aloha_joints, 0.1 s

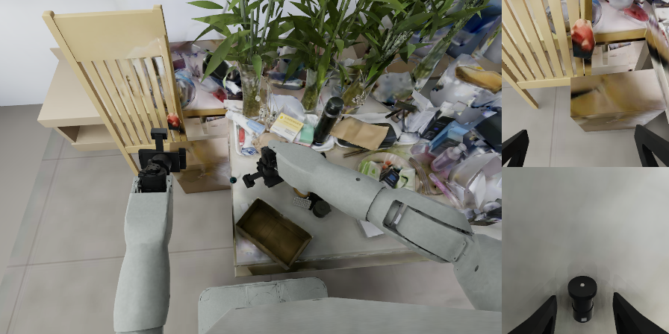R joints -33 -21 65 66 41 -20 67, 533 -60 446, 1 0 -100, 93 36 1, 46. L joints -6 9 0 -98 0 41 0, 596 288 611, 78 8 -62, -1 -99 -14, 89. Torso joints -445. Base. Head -6 63. Camera 162 52 1324, 44 -5 -90, -10 -100 1
[-0.102, 0.151, -0.002, -1.705, 0.009, 0.710, -0.007, 0.99, -0.567, -0.370, 1.136, 1.151, 0.719, -0.345, 1.164, 0.51, -0.445, 0.000, 0.000, 0.000, -0.102, 1.107]

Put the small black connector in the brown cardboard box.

[-0.102, 0.151, -0.002, -1.705, 0.009, 0.710, -0.007, 0.99, -0.567, -0.365, 1.142, 1.140, 0.721, -0.339, 1.163, 0.45, -0.445, 0.000, 0.000, -0.001, -0.102, 1.107]
